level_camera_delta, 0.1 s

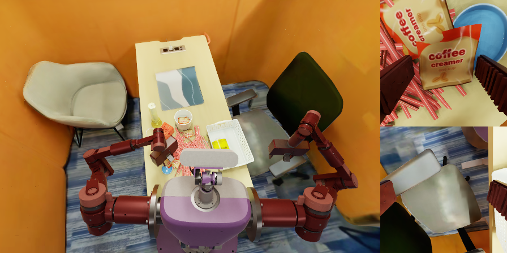R 470 1059 389, 2 100 -2, -100 3 5, 92. L -131 1198 414, 7 99 -14, -67 -6 -74, 61. Camera 1225, 0 88 47, 100 0 0

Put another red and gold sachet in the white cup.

R500500500500500500500 L500500500500500500499
